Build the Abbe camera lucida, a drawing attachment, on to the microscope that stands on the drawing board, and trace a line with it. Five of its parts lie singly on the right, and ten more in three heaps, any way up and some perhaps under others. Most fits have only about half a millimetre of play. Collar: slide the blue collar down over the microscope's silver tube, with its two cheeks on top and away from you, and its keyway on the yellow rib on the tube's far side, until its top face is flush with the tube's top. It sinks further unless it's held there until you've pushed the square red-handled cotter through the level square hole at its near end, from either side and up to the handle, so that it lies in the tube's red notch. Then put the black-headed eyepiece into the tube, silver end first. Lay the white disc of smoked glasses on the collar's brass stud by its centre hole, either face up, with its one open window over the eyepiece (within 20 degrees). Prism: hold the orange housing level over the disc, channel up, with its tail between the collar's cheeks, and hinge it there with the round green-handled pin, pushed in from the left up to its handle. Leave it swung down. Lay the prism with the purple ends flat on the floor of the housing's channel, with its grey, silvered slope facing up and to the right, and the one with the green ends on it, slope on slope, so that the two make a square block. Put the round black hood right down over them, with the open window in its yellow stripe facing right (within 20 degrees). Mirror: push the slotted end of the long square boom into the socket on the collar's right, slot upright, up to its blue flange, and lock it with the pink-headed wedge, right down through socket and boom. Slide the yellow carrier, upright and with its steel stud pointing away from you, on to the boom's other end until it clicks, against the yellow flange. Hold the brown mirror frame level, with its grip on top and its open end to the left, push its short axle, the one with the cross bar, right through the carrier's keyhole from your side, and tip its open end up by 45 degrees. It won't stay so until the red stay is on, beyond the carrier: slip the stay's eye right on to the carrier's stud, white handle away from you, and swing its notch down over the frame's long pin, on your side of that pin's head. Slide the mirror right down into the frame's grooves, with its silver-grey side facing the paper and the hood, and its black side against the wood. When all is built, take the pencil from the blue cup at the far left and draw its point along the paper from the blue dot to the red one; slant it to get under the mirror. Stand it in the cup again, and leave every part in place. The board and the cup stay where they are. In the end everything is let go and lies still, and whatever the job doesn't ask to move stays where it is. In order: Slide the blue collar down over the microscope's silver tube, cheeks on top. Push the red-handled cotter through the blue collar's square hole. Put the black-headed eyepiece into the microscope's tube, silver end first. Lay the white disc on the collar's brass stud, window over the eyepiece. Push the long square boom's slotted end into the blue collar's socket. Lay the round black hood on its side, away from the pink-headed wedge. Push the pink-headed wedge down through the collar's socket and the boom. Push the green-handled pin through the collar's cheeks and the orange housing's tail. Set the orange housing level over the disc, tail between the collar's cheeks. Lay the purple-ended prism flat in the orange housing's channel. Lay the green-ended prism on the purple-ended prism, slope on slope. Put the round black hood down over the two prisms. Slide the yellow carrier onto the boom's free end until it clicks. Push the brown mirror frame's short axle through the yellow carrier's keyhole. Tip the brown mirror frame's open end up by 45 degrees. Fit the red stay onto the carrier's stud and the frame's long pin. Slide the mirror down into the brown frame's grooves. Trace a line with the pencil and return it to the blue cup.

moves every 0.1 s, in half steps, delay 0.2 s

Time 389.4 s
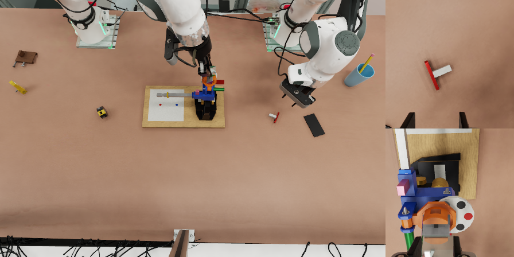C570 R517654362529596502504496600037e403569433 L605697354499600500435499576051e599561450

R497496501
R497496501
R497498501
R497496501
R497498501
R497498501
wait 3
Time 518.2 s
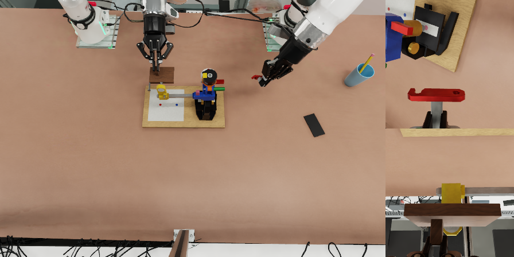C570 R469657363500550413600498499012e426585491 L564658352457586471584549522012e631554470

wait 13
R499500497
R501500496
R498500492499498502490
R499500487
R498500484
R498500482
R498500482
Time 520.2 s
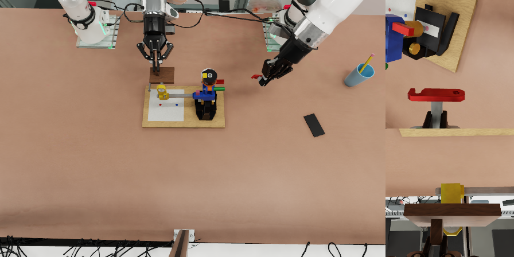C570 R469657363500550413600498499012e426585491 L564658352457586471584550522012e631554470

R498500482e510512499
R498500482e510512499
R498500484
R500500486
R500500488
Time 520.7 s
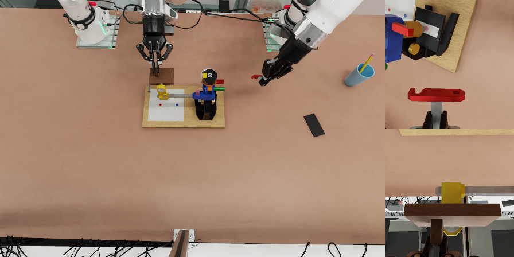C570 R469657362501550413600498500012e426585491 L564658352457586471584550522012e631554470

R499500490
R501500491
R501500491
R503500492
R502500494
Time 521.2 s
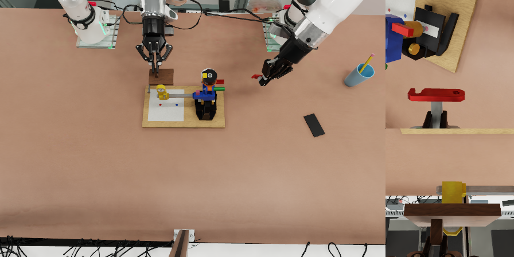C570 R468657361501550413600498500012e427586491 L564658352457586471584550522012e631554470

hold
hold
R502500504
R502500504
R502500504
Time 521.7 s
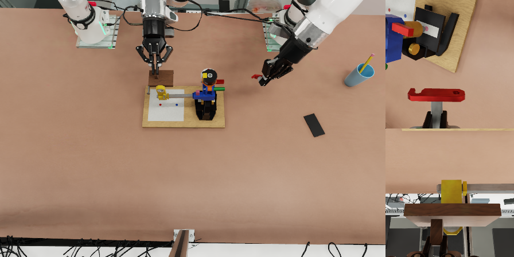C570 R468657360500549413600499499012e428587491 L564658352457586471584550522012e631554470

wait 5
R494502501500498488490
R493504500501498477490
R488506500499498461490
R489508502500496450490
R489510505499496444490
R488514504496496440490
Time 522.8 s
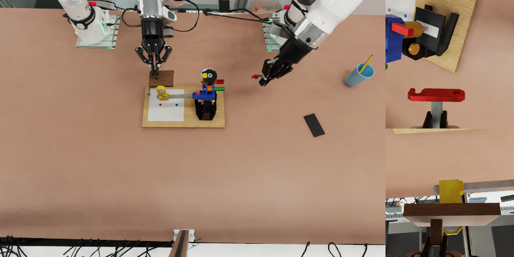C570 R468657359505549413599489499012e426587493 L564658352457586471584550522012e631554470

R488518504496498437490
R485518505496500437490
R486522503496500437490e500614605
R484526502497498438490e504628603
R483528503497498443490e507636595
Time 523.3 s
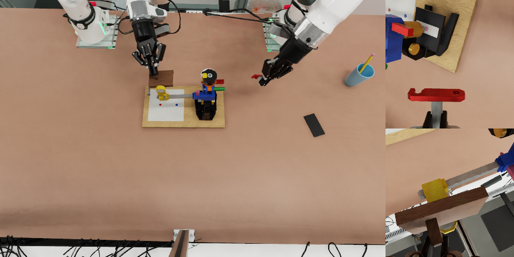C570 R467658360522545414590456500014e423591505 L564658352457586471584550522012e631554470

R483530503497496450490
R484530502499496466490
R487530501500496478490e504576538
R487530501504498486490e502546523
R487530501507498490490
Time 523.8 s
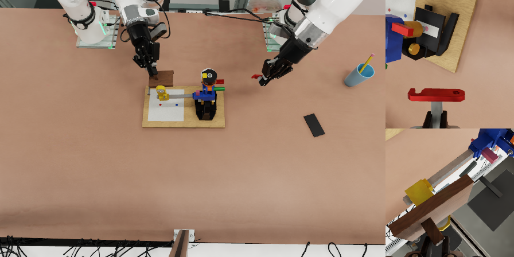C570 R467658360533534412574433501016e423606516 L564658352457586471584550522012e631554470

R487532501507498493490
R486532503506496494490
R486532503506496494490
R486532503506496494490
R486532503506496494490
R486532503506496494490
R486532503506496494490
R486532503506496494490
R486532503506496494490
R486532503506496494490 L483488493
R486532503506496494490 L464474489498502499490
R486532503506496494490 L438462478498506499490
R486532503506496494490 L419456471498508499490e489496459
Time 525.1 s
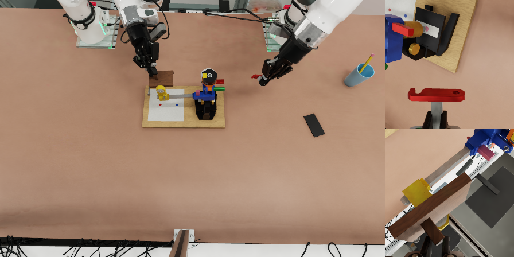C570 R466658360534533412572430502015e424610518 L564658352457586471584550522012e631554470

R486532503506496494490 L423462468501508498490e488496449
R488532504506496494490 L413478462503508499490
R488532504506496494490 L407492456506508499490
R488532504506496494490 L403500451506508499490
R486532503505496496490 L397508446506508499490
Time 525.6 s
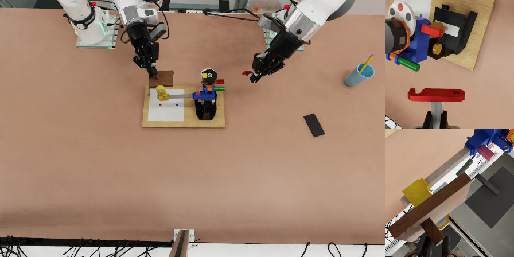C570 R466658360534533412572430502015e424610518 L552649350456585470585550518012e630554468

R486532503505496496490 L390512445504510498490
R486532503505496496490 L388514445504510498490
R488532504508498496490 L387518447504510498490
R488532504508498496490 L387522447504508498490
R488532504508498496490 L388526445504508498490
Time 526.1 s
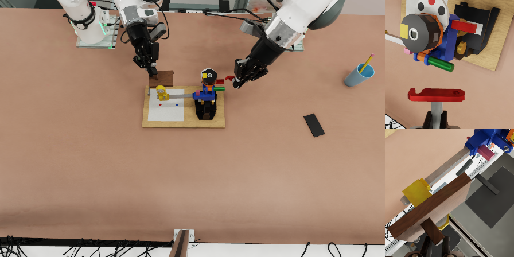C570 R466658360534533412572430502015e424610518 L537648343455585472586550515012e623554457

R488532504508498496490 L387530447503508499490
R488532504507498497490 L387532447501508498490
R488532504507498497490 L387534447501508498490
R488532504507498497490 L385536449501508498490
R488532504507498497490 L385540449500508500490
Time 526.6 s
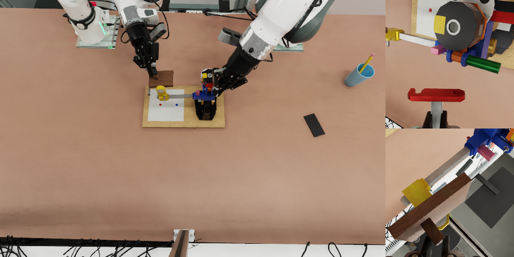C570 R466658360534533412572430502015e424610518 L520650337455586474587549511012e614557444

R488532504507498497490 L384542450500508500490
R488532504507498497490 L385546453500508500490
R488532504507498497490 L385548456500508500490
R488532504507498497490 L386550459500508500490
R488532504507498497490 L387552464501508498490
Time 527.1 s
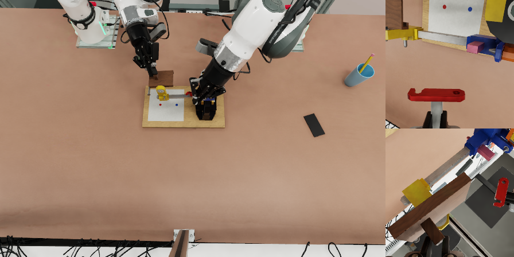C570 R466658360534533412572430502015e424610518 L502655332454585476587549507012e605563433

R488532504507498497490 L386556470501506498490
R488532504507498497490 L392556475499506497490
R488532504507498497490 L403556484499506497490
R488532504507498497490 L418552487499506497490
R488532504507498497490 L433548489
